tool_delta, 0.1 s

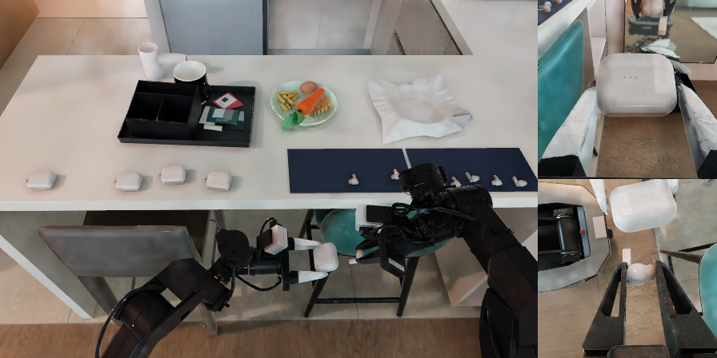R 186 661 337, -59 80 8, 15 1 99, 23. L 112 710 352, 100 -3 3, 3 -4 -100, 60. Camera 749, 1 79 62, 100 -1 0

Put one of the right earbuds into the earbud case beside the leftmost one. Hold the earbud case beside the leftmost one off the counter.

R502496500500500498477 L498506513494501500460
